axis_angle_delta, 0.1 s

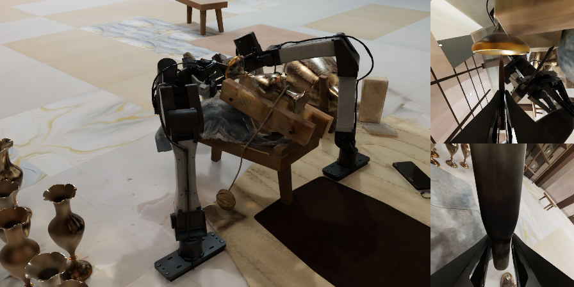R 394 -38 296, 49 78 -39, 80 -23 55, 36. L 293 26 402, -11 -97 22, 24 -24 -94, 9. Camera -745 899 851, 67 -57 -47, -65 -76 0

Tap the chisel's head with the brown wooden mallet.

right position: -0.7 -0.4 2.2; rotation: 0.33 -0.86 0.39 5.7; gripper: 0.0
left position: 0.0 0.0 0.0; rotation: -0.48 -0.77 0.41 0.2; gripper: 0.0
